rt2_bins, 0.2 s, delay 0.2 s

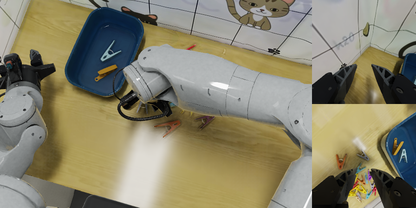R 348 62 95, 9 8 -99, 64 76 11, 38. L 347 397 119, 69 46 -56, 55 -83 0, 37. Camera 103 -20 1035, 23 7 -97, 28 -96 0

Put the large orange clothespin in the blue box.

0 120 116 123 125 133 122 129 128 128 128 128 128 128 132
